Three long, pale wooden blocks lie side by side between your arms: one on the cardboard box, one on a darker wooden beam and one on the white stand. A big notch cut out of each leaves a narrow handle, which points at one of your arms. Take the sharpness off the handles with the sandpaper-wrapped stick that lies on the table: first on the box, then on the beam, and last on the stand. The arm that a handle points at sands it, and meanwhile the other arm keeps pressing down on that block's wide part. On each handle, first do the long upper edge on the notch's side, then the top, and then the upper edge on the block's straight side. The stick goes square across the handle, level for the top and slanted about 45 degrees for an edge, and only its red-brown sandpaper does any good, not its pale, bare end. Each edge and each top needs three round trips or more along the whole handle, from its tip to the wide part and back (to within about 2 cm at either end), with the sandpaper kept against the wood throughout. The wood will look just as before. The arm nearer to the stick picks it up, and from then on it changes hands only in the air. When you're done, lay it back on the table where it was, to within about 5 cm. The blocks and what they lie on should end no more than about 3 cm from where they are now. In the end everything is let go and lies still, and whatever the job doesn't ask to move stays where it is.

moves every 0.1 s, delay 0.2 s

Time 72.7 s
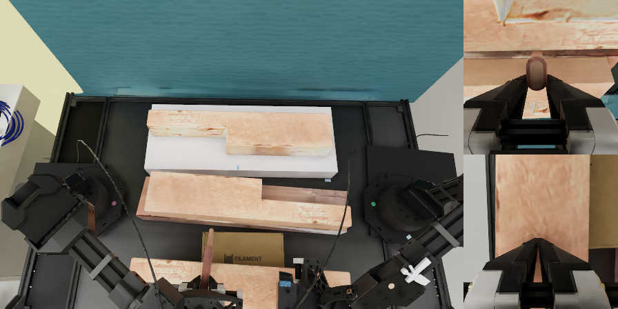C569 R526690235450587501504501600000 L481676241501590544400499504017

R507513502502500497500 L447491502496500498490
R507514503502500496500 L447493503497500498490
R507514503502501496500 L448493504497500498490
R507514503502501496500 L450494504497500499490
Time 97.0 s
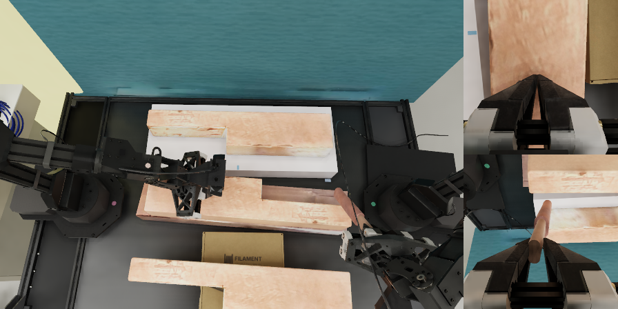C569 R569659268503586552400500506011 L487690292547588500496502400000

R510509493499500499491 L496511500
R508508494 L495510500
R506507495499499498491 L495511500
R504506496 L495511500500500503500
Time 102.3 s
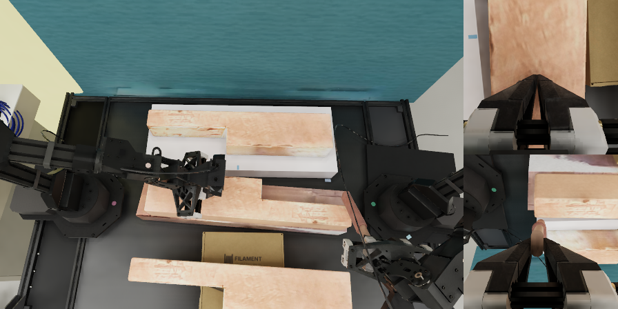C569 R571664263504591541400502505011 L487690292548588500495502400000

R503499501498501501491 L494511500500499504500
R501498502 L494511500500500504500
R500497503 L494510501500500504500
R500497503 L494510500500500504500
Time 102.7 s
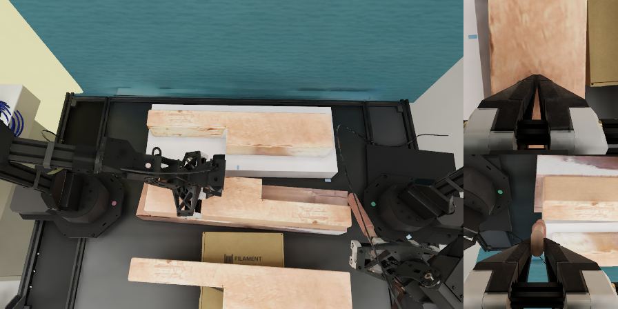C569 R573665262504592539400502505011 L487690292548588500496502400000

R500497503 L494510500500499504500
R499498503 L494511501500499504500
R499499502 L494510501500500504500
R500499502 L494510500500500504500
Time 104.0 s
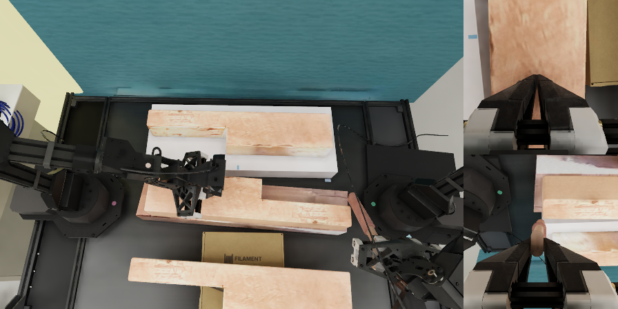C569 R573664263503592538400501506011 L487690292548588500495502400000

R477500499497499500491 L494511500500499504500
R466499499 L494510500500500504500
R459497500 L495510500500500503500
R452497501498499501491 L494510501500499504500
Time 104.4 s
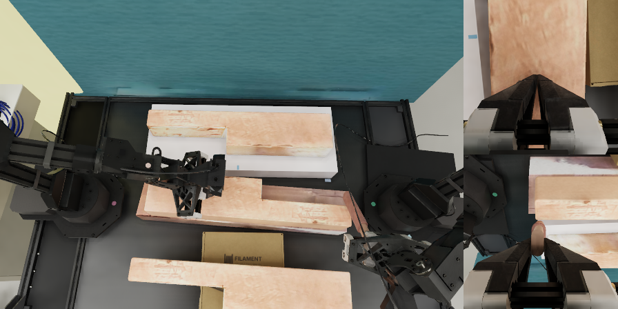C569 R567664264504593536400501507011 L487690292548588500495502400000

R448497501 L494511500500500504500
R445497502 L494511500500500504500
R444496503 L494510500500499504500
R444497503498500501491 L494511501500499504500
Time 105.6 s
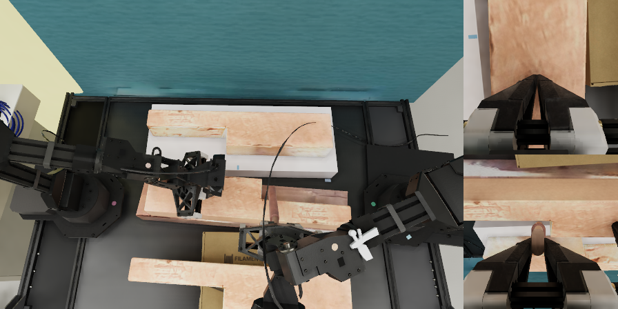C569 R520664268504594533400502507010 L487690292548588500496502400000

R501495498496498502491 L494510501500499504500
R512497495497498502491 L494511501500500504500
R521497492497498502491 L494511501500500504500
R532496491497498502491 L494510500500499504500
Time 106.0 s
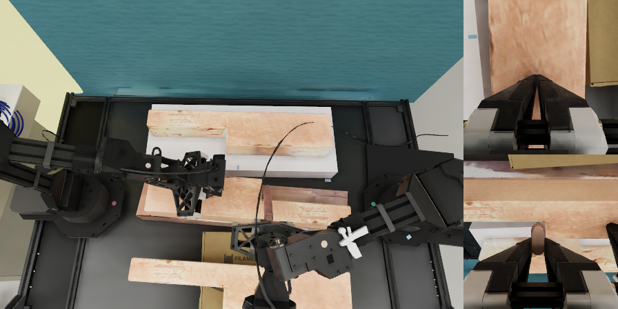C569 R519665268505595531400503507011 L487690292548588500496502400000

R539495489497498502491 L494510500500500504500
R545494490497498502491 L494510501500499504500
R548495490497498502491 L494510500500500504500
R552496491497498501491 L494510500500500504500
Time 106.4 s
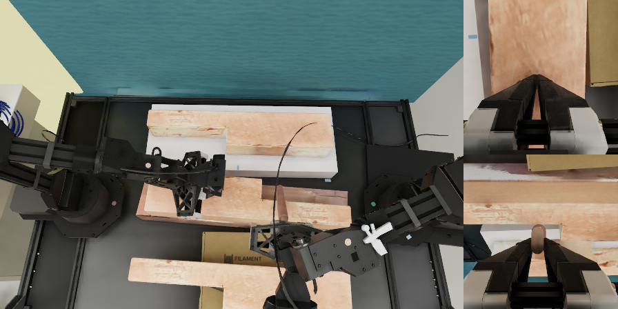C569 R531665267504595530400502507011 L487690292548588500496502400000

R553497491497498501491 L494511501500499504500
R553497492498498501491 L494511500500499504500
R551498492 L494510500500500504500
R546498493 L494510501500500504500
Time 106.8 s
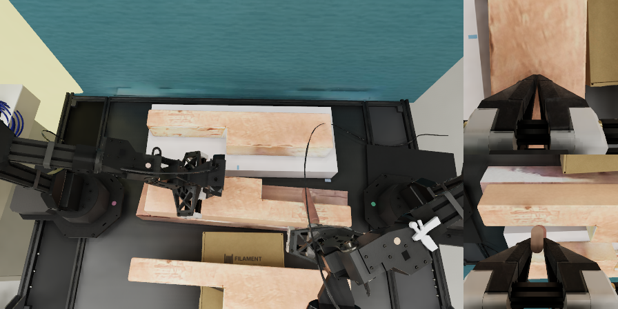C569 R548665265504596528400502507010 L487690292548588500496502400000

R543499494498498501491 L494511500500500504500
R537499495 L494510500500500504500
R532500495 L494510501500499504500
R522501496498499500491 L494511500500500504500
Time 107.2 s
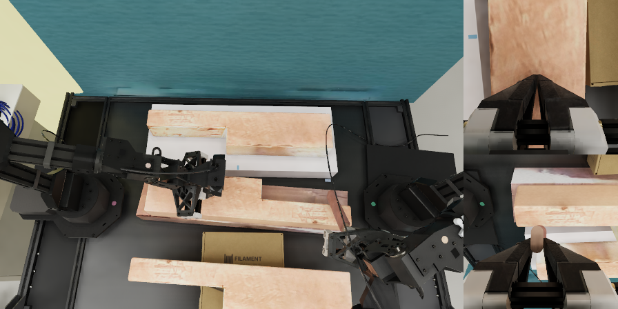C569 R563664264502596527400500507010 L487690292548588500496502400000

R515501496 L494510500500500504500
R508502496 L494510500500500504500
R504501495498499499491 L494510500500499504500
R502502495 L494511500500499504500
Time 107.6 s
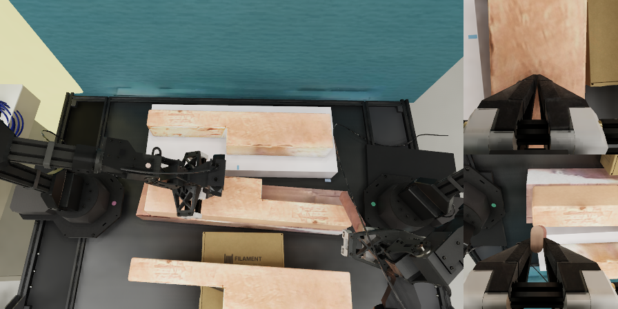C569 R569664264502597526400500507010 L487690292548588500496502400000

R503501496 L494511501500500504500
R503501496 L494511500500500504500
R502502496 L494510501500499504500
R502501496 L494510501500499504500
R501501497 L494510500500500504500
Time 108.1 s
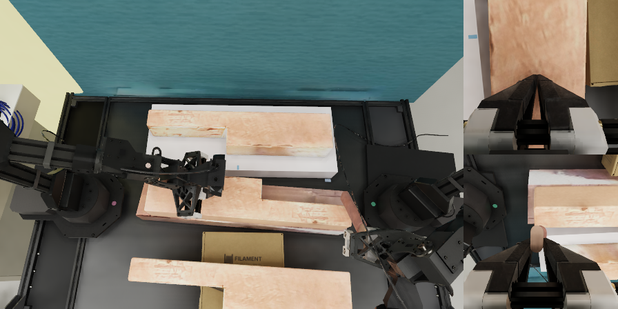C569 R570664264502597525400501507010 L487690292548588500496502400000

R500500498 L494511500500500504500
L494511500500499504500
L494510500500499504500
L494510500500500504500
L494511500500500504500
L494511500500500504500
L494511500500500504500
L494510500500499504500
L494510501500499504500
R496500502498500501491 L494510500500500504500
R494500504495500501491 L494510500500500504500
R484501504496500501491 L495510501500499504500
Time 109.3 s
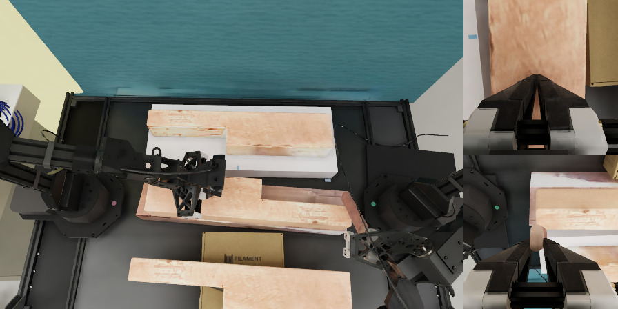C569 R570664263503597524400501506011 L487690292548588500496502400000

R476501505497501501491 L494510500500500504500
R466499506 L494511500500500504500
R459496507 L494512500500499504500
R453495509 L494511501500499504500
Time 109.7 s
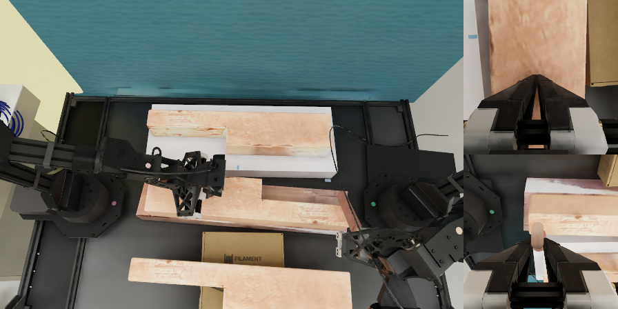C569 R564665263503598520400502504011 L487690292548588500496502400000

R449495509 L494511500500500504500
R445494510500503502491 L494511500500500504500
R445494511500502502491 L494511500500499504500
R445494512500502502491 L494511500500500504500
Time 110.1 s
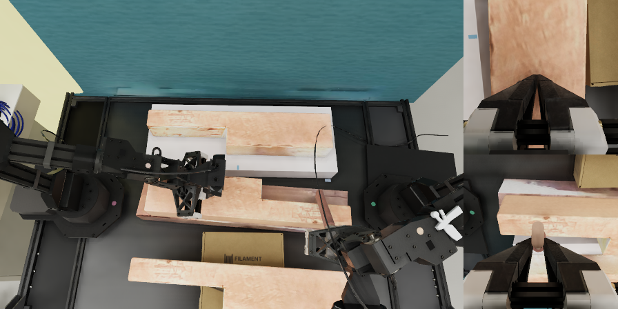C569 R548665264503598519400503504010 L487690292548588500496502400000

R448494511 L494511500500500504500
R453494511 L494511500500499504500
R457494511500502502491 L494510500500499504500
R465493511499502502491 L494511500500500504500
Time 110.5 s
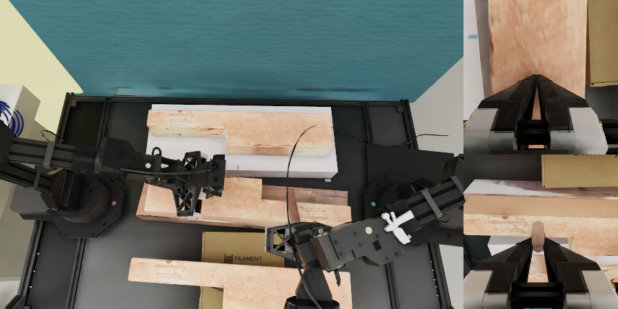C569 R530665265503598518400503504010 L487690292548588500496502400000

R471492510499502502491 L494510500500500504500
R481492509499502502491 L494511500500500504500
R488492509499502502491 L494510500500500504500
R500492508498502502491 L494510500500500504500
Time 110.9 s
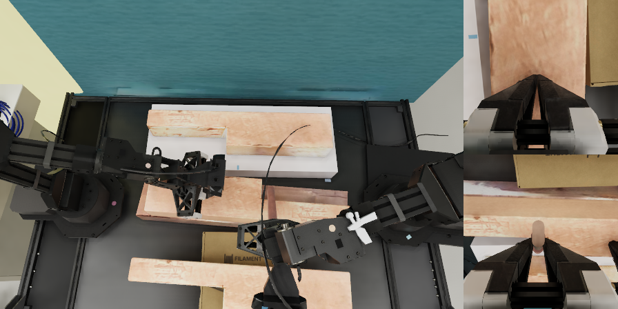C569 R519666265504599517400503504010 L487690292548588500496502400000

R507493506498501502491 L494510500500500504500
R518494504 L494511500500500504500
R528493503 L495510500500500504500
R538492502499502503491 L494510500500500504500
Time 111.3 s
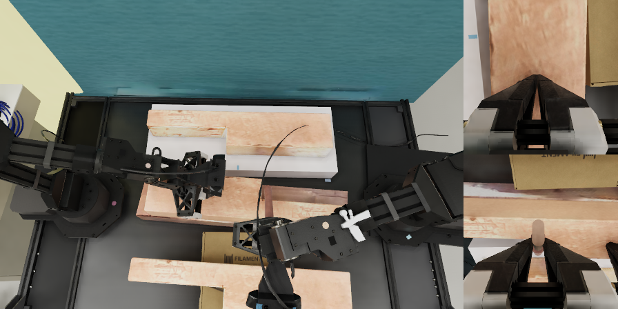C569 R520667266504599515400503504011 L487690292548588500496502400000

R543491500499501503491 L494511500500499504500
R549492500499501503491 L494512500500500504500
R552493501 L494511500500500504500
R554494501 L494511500500499504500
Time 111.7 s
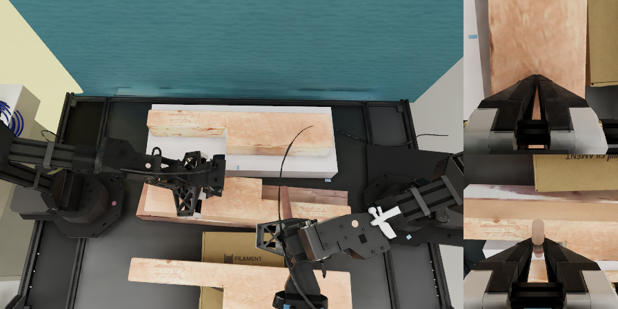C569 R534667265504599513400503504010 L487690292548588500496503400000

R554495501 L494511500500499504500
R551496501 L494511501500500504500
R549497501499501502491 L494511500500500504500
R544498502 L494511500500500504500
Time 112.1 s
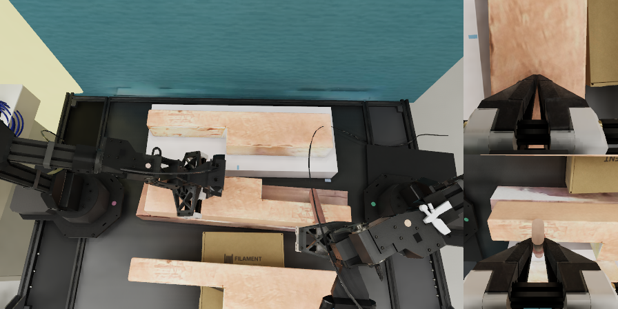C569 R552666263503599513400502504010 L487690292548588500496503400000

R539498503 L494511500500499504500
R530499503 L494511500500500504500
R524499503500501500491 L495510500500500504500
R513499504499502500491 L494511500500499504500
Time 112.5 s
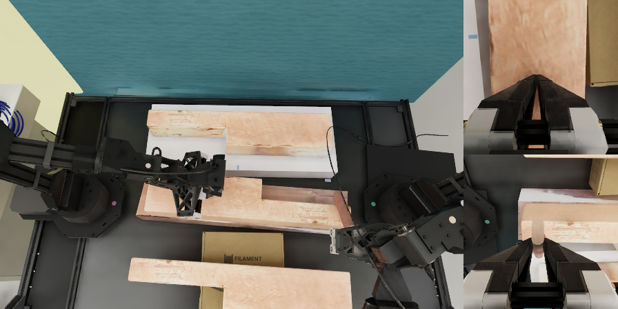C569 R566665262501599511400501504010 L487690292548588500496503400000

R506498506498502500491 L494512500500500504500
R495499506 L494510501500500504500
R487500505 L494511500500499504500
R476500506499502501491 L494510500500500504500
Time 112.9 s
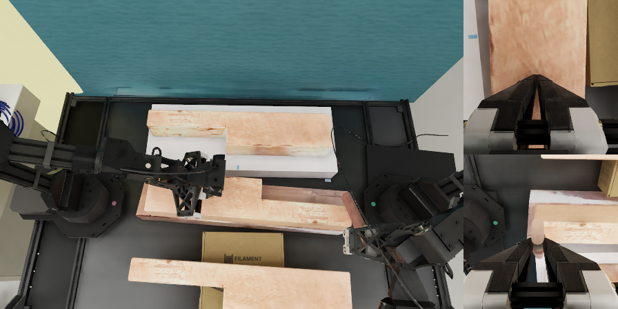C569 R569665262502600509400501504010 L487690292548588500496503400000

R466498506 L494510500500500504500
R458496507 L494510500500499504500
R453495509 L494510500500499504500
R448495509499502501491 L494511501500500504500
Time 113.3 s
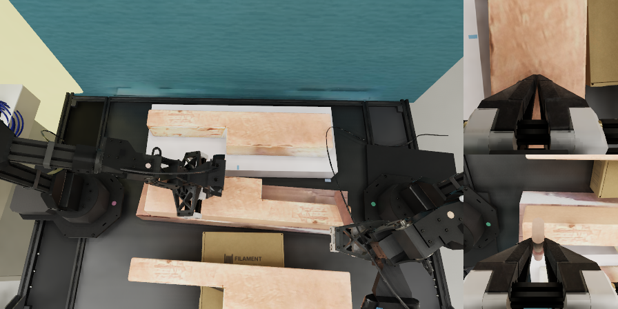C569 R560666263502600508400502504010 L487690292548588500496503400000

R445496509 L494512501500500504500
R445496510 L494510500499500504500
R445495510 L494511500500500504500
R449494510 L494510500500499504500
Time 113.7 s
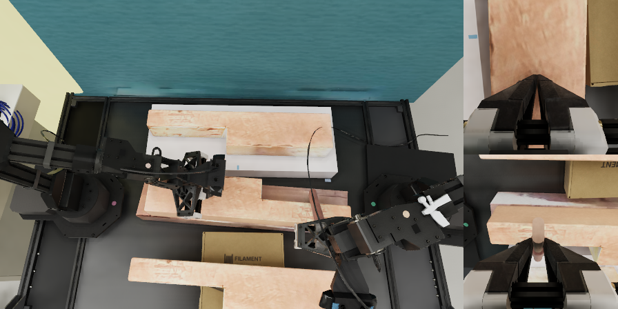C569 R543666264503600507400502504010 L487690292548588500495502400000

R452494510499502502491 L494510501500499504500
R459494510499502502491 L494510500500499504500
R463494511 L494511500500499504500
R473493510 L494510500500500504500
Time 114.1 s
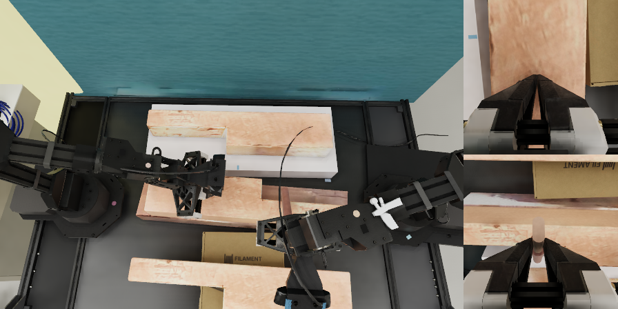C569 R526666265503600505400503504010 L487690292548588500495502400000

R480492509499502502491 L494510501500500504500
R490491509498501502491 L494510500500500504500
R498491509497502502491 L494510500500499504500
R508493507498502502491 L494510500500499504500
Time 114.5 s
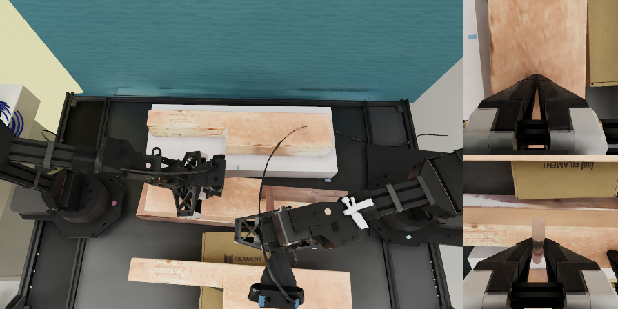C569 R519666265503600504400503504010 L487690292548588500495502400000

R516494505498501502491 L494510500500500504500
R529494502 L494510500500500504500
R536493502499502503491 L494510500500500504500
R544493500 L494511500500500504500
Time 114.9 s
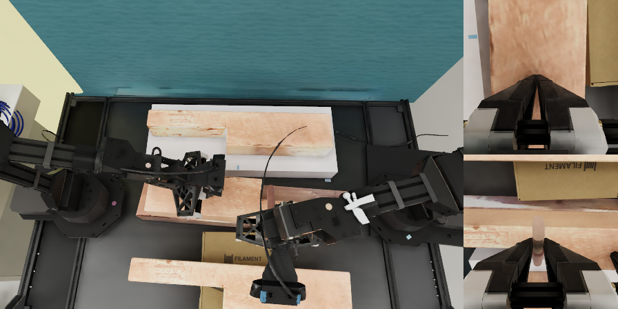C569 R523667266504600502400504504010 L487690292548588500496502400000

R549492499 L494511500500499504500
R552493500499501502491 L494511500500499504500
R554495500 L494511500500500504500
R554496501 L494510500500500504500
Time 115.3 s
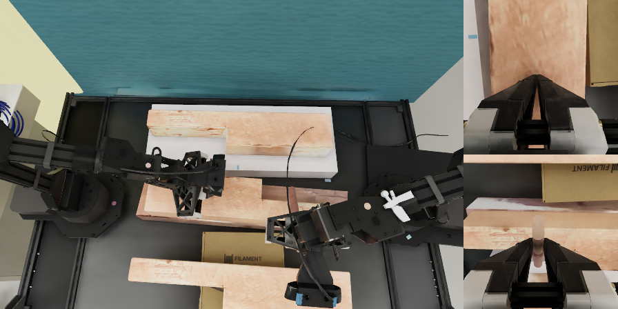C569 R538666264503600501400502505010 L487690292548588500496502400000

R553497501 L494510500500500504500
R548497501499501502491 L494510501500499504500
R545498502 L494511500500499504500
R537498502 L494510500500500504500
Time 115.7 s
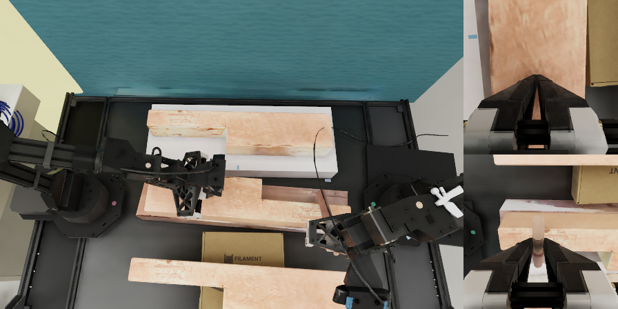C569 R557666263502600500400502505011 L487690292548588500496502400000

R532499502 L494510500500500504500
R522500503500501500491 L494510500500500504500
R515500503 L494510500500500504500
R507500504499502500491 L494511501500499504500
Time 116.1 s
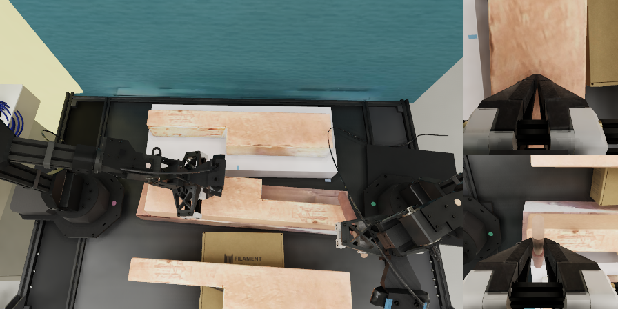C569 R568665262500600498400500504010 L487690292548588500496502400000

R503500504 L494510501500499504500
R501500504 L494511500500500504500
R501501504 L494510501500500504500
R500500503 L494510500500499504500
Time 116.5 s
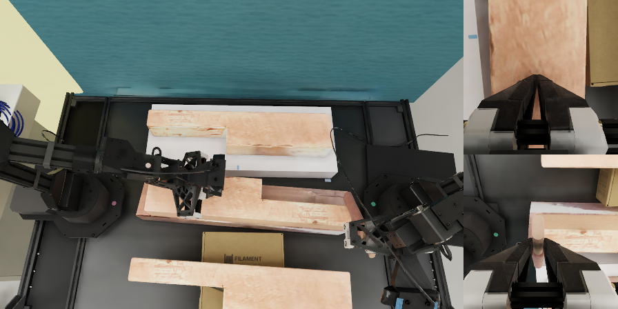C569 R570665262500600497400501504010 L487690292548588500496502400000

R500501503 L494510500500500504500
R500500503 L494511500500500504500
R500500503 L494510500500499504500
L494511501500500504500
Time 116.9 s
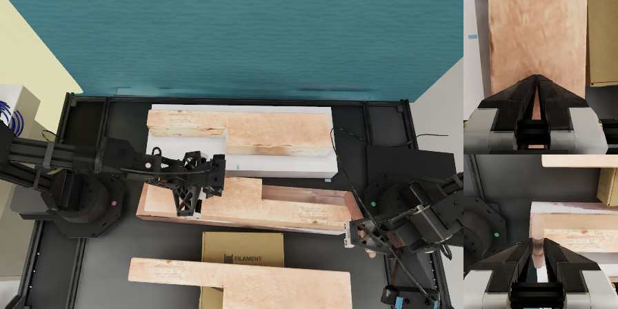C569 R570665263501600497400501505011 L487690292548588500496502400000

L494511501500500504500
L494510500500500504500
L494510500500499504500
L494510500500499504500
L495510500500500504500
L494510500500500504500
R499498502 L494511500500499504500
R497495504 L494511500500499504500
R494492508499503500491 L494510501500500504500
R490488510498507500491 L494510501500500504500
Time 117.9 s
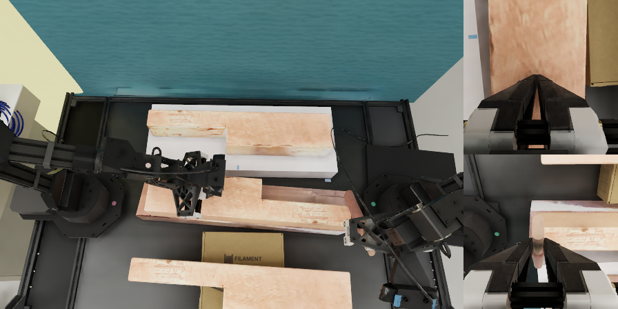C569 R570665264501600498400501506010 L487690292548588500496502400000

R486488512497516501491 L494512500500500504500
R484491512496523500491 L494511500500499504500
R480492516495532499491 L494511501500499504500
R478492518494537498491 L494511501500500504500
